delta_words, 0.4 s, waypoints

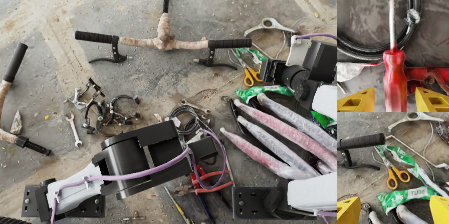R 323 703 320, -3 77 64, 100 7 -4, 67. L 58 892 79, 13 98 12, 66 0 -75, 38. Camera 921, 0 97 25, 100 0 0

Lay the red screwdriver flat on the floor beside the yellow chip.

R away 1 tipaway 0 open 1 L left 1 down 3 near 2 tipnear 1 open 1
